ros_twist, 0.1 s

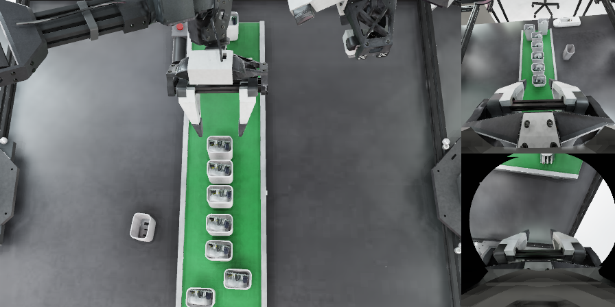R 235 -204 153, 1 0 -100, 99 13 1, 55. L 85 5 123, -70 -3 -71, 1 100 -5, 58. Camera -155 -24 817, 28 2 -96, 0 -100 -2

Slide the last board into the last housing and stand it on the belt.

right_twist: {linear: {x: 0.005, y: 0.082, z: -0.021}, angular: {x: -0.03, y: 0.03, z: 0.04}}
right_gripper: {position: 0.056}
left_twist: {linear: {x: -0.046, y: 0.067, z: 0.011}, angular: {x: -0.34, y: 0.90, z: 0.87}}
left_gripper: {position: 0.063}
